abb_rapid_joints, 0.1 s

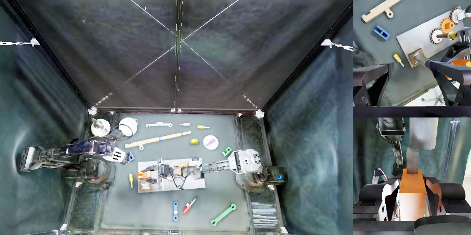R joints 3 23 10 -3 -35 2, -51 169 226, -10 100 1, -100 -10 -1, 28. L joints 6 -42 28 1 83 -66, 21 263 270, 6 -36 -93, -33 -89 33, 60. Camera -232 12 1256, 45 -1 -90, 1 -100 2
T_ROB_R: MoveAbsJ [3.5,23.2,10.3,-2.9,-35.1,2.2], vmax, fine, tool0;
T_ROB_R: g_MoveTo 27.6;
T_ROB_L: MoveAbsJ [6.4,-41.7,28.0,0.6,82.5,-66.2], vmax, fine, tool0;
T_ROB_L: g_MoveTo 60.2;

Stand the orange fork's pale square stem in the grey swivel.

T_ROB_R: MoveAbsJ [4.1,23.1,10.1,-3.3,-35.3,2.6], vmax, fine, tool0;
T_ROB_R: g_MoveTo 0.0;
T_ROB_L: g_MoveTo 60.8;
